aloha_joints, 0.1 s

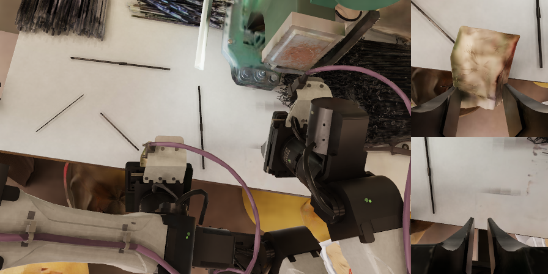R joints 16 42 35 -47 4 5, 186 -267 108, 59 9 -80, 16 -99 1, 17. L joints -89 123 87 -57 -51 -100, 114 -82 33, 78 4 -63, 12 -99 8, 52. Camera 3 -16 703, 29 -21 -94, 10 -96 24
[-1.559, 2.149, 1.516, -0.989, -0.892, -1.739, 0.59, 0.271, 0.738, 0.616, -0.815, 0.073, 0.088, 0.20]

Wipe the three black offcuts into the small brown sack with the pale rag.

[-1.540, 2.066, 1.527, -1.211, -0.852, -1.789, 0.13, 0.271, 0.738, 0.616, -0.815, 0.073, 0.088, 0.21]
